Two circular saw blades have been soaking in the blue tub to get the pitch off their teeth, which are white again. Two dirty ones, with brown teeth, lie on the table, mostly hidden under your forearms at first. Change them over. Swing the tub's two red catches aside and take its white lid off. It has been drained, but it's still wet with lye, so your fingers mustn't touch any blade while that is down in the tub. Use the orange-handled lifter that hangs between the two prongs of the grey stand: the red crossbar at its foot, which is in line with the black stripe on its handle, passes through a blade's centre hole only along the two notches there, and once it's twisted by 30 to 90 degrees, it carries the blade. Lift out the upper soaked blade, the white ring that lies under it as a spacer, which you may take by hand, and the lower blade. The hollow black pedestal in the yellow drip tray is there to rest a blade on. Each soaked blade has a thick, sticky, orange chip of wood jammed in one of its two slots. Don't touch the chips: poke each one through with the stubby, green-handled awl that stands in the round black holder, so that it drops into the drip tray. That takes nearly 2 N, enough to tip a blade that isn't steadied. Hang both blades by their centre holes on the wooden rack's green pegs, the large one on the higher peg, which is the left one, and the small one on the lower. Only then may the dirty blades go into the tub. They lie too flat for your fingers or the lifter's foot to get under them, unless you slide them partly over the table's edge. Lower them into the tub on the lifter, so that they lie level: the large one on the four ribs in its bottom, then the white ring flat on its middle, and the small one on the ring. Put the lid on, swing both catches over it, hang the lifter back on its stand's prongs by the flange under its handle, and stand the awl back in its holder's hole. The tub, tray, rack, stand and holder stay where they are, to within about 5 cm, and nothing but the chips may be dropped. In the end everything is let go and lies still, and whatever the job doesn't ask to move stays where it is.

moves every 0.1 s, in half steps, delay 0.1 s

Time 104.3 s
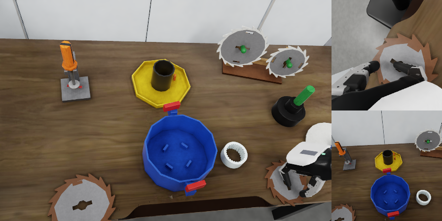C557 R615676303504590457444538574027e667578289 L475680277515501599502600498003e444629183

R508506455494502499500
R504506468494502497500
R503506478494502497500
R503506480494504497500e495498507
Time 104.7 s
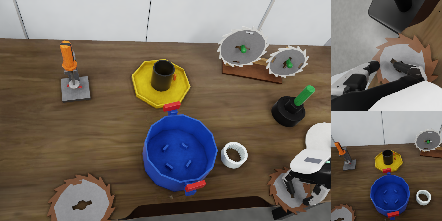C557 R616676299503590456443538573027e670580284 L475680277515501599502600498003e444629183

R502492482494502497500e501488496
R502478482494502497500e506482485
R499466490
R497460504
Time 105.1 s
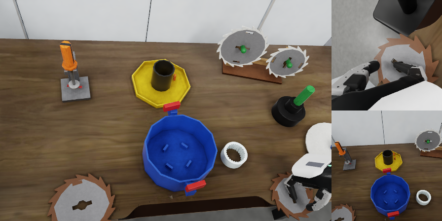C557 R617675295504587452445542572027e671579282 L475680277515501599502600498003e444629183

R495472507
R495486507
R497494504
R497496504
